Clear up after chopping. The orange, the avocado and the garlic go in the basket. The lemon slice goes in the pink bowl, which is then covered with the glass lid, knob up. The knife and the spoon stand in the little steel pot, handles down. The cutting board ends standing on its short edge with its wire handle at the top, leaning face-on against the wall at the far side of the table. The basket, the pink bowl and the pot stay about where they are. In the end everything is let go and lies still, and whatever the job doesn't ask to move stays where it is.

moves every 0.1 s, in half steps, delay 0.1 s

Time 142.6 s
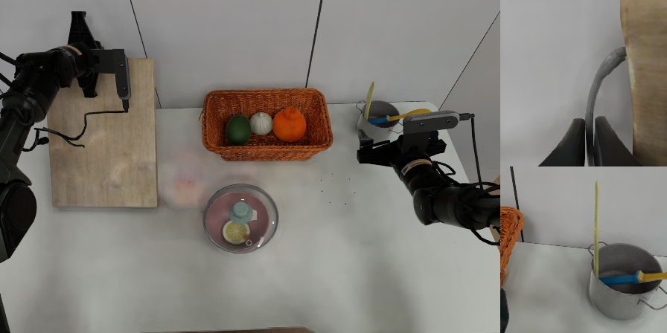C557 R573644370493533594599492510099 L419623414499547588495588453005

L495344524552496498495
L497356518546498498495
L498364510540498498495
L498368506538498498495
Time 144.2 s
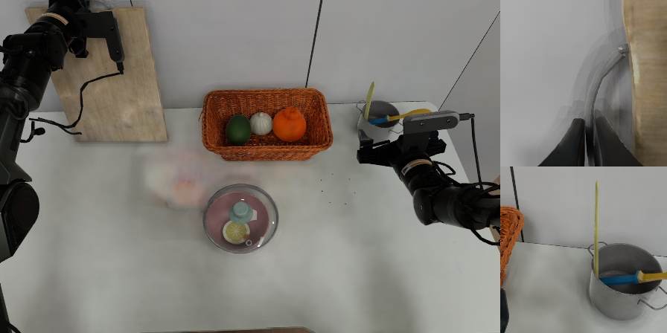C557 R573644370493533594599492510099 L419601419498522597496597478005

L502516500
L502514502
L502514502
L502512502
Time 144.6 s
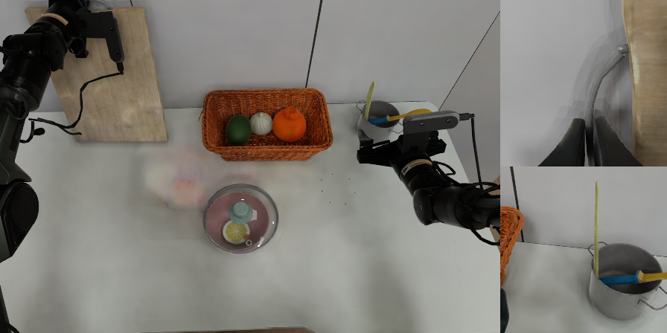C557 R573644370493533594599492510099 L419601419498522597496597478005

L502512502
L502512502
L502512502
L500510500496500500514
L500510500
L502510500
L500520502496500500491
L500520502496500500490
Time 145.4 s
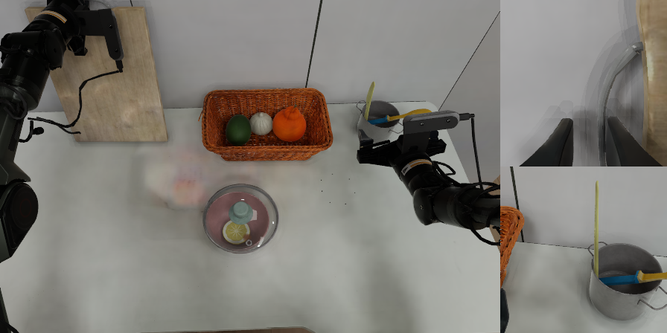C557 R573644370493533594599492510099 L419600419498522598496598478014

L500516502496500500494
L502510502
L500508502
L500508502
L500508502498500500514
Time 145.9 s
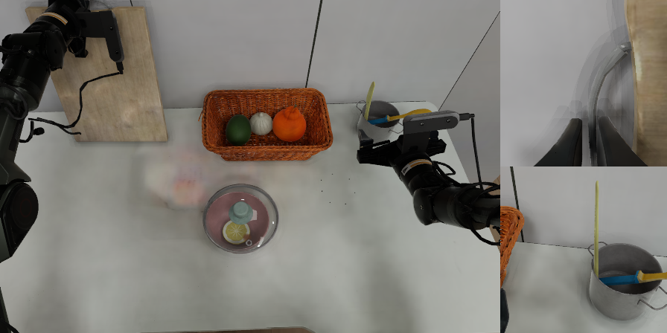C557 R573644370493533594599492510099 L419600419498522597496597478008

L500506502498500500514
L500510500498500500508
L500522500
L500526502494500500500
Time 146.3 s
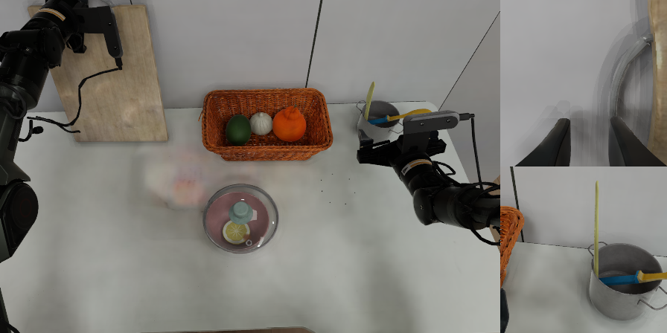C557 R573644370493533594599492510099 L419597419498519598496598481021

L502526502494500500500
L502522500494500500509
L500518500494500500509
L500514496496500502512
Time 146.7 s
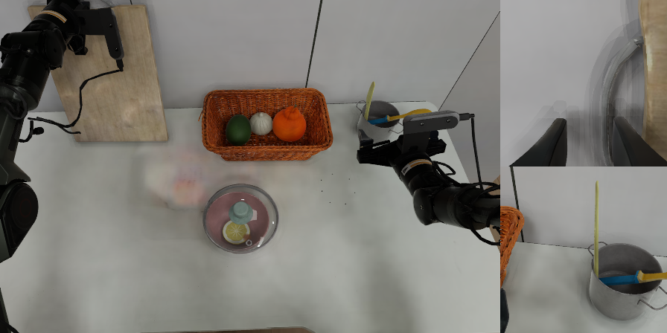C557 R573644370493533594599492510099 L419599419498521598497598479029

L498510490496500502508
L499510476490500502500
L500514464486500501500
L501512438476500501500
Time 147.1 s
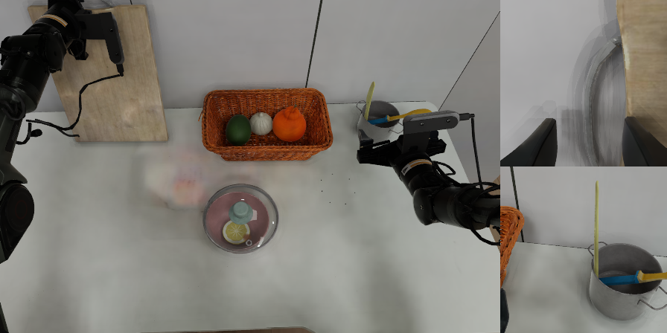C557 R573644370493533594599492510099 L419602416498526597497597474037

L502512418468500501500
L501522390456500500535
L502536370446500500535
L502546364446500500540
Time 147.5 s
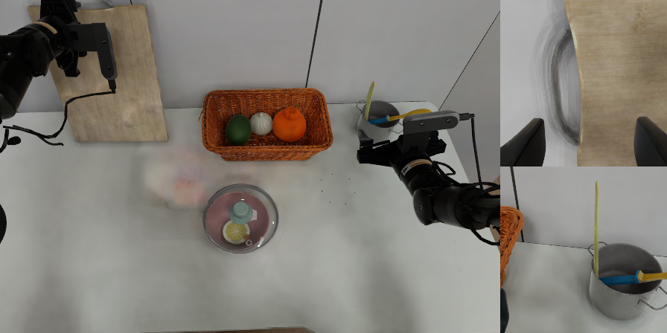C557 R573644370493533594599492510099 L419605400498546589497589454068

L502552364448500500531
L501544394460500500519
L501534422470500499505
L500518458484500499500
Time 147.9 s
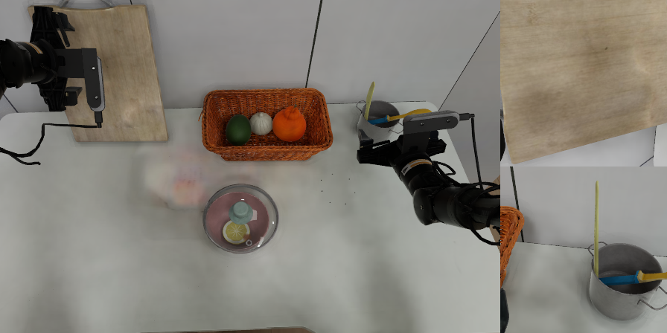C557 R573644370493533594599492510099 L419611381499565576497576435098

L499508480492500500500
L498502492
L498500494
L498500496
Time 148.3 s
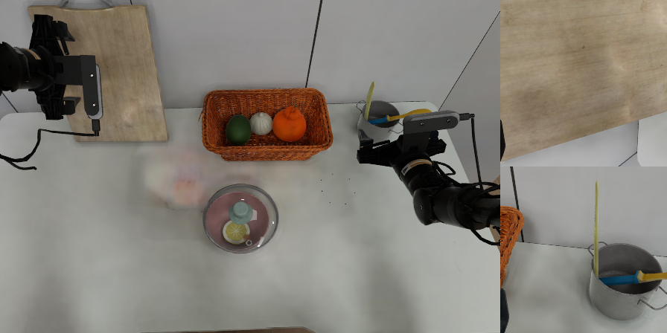C557 R573644370493533594599492510099 L419612379499567574497574433098

L498500496
hold
hold
hold
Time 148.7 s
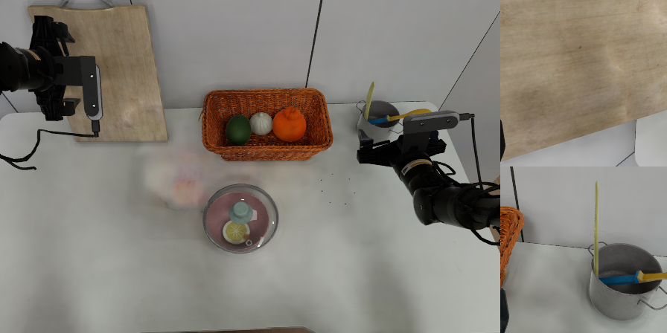C557 R573644370493533594599492510099 L419612378499568573497573432098

hold
hold
hold
hold
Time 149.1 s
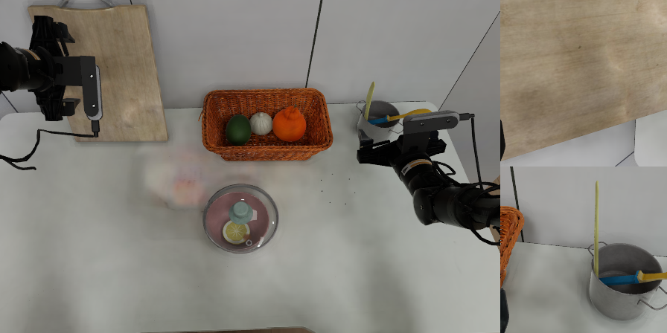C557 R573644370493533594599492510099 L419612378499568573497573432098

hold
hold
hold
hold
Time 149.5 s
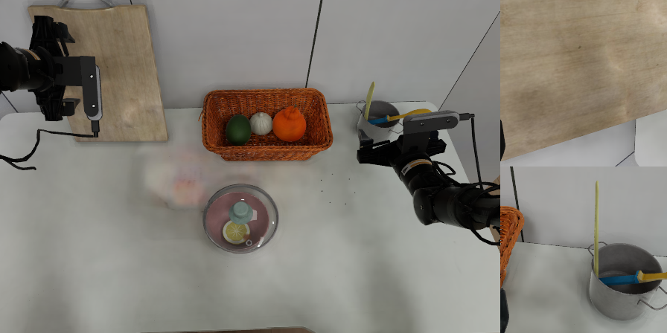C557 R573644370493533594599492510099 L419612378499568573497573432098

hold
hold
hold
hold
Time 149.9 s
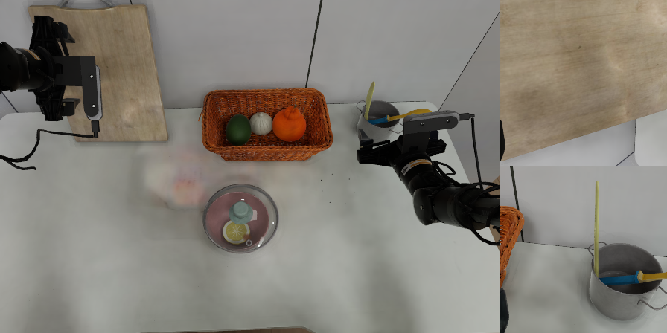C557 R573644370493533594599492510099 L419612378499568573497573432098

done
